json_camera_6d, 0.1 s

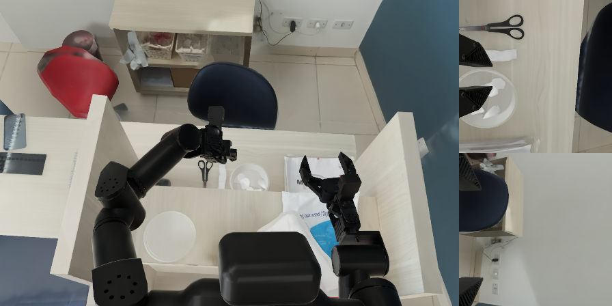R 273 -2 1136, -13 -78 62, 99 -9 9, 103. L -7 16 1349, 20 20 96, 98 -1 -20, 26. Camera 1432, 2 -41 -91
{"right": {"position": [0.273, -0.002, 1.136], "rotation": [0.017, -0.622, -0.783, 0.992, -0.090, 0.093], "gripper": 0.103}, "left": {"position": [-0.007, 0.016, 1.349], "rotation": [0.028, -0.979, 0.200, 0.980, -0.013, -0.200], "gripper": 0.026}}

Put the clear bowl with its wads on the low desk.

{"done": true}
